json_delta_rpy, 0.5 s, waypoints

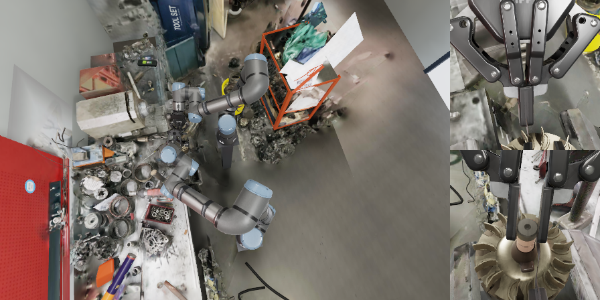R 314 -334 1063, 21 73 -65, 98 -16 13, 2. L 311 -285 1097, -9 -56 -83, -97 24 -6, 18. Camera 125 226 2312, -6 -31 -95, -98 19 0

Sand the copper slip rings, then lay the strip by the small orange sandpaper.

{"right": {"position": {"x": 5.6, "y": 27.9, "z": 5.0}, "rotation": {"roll": 0.1, "pitch": 0.1, "yaw": 0.1}, "grip": 0.00}, "left": {"rotation": {"roll": -0.1, "pitch": -0.1, "yaw": 0.1}, "grip": 0.00}}
